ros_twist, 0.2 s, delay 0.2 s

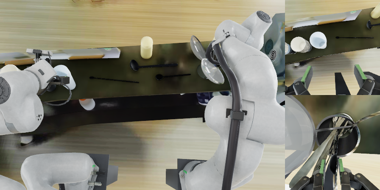R 571 -387 204, -4 19 -98, 12 -97 -19, 31. L 348 361 396, 49 0 -87, 0 -100 -1, 91. Camera 14 -11 1188, 33 1 -94, 5 -100 1

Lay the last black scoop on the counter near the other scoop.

right_twist: {linear: {x: 0.000, y: 0.000, z: 0.000}, angular: {x: 0.00, y: 0.00, z: 0.00}}
right_gripper: {position: 0.032}
left_twist: {linear: {x: 0.000, y: 0.000, z: 0.000}, angular: {x: 0.00, y: 0.00, z: 0.00}}
left_gripper: {position: 0.091}
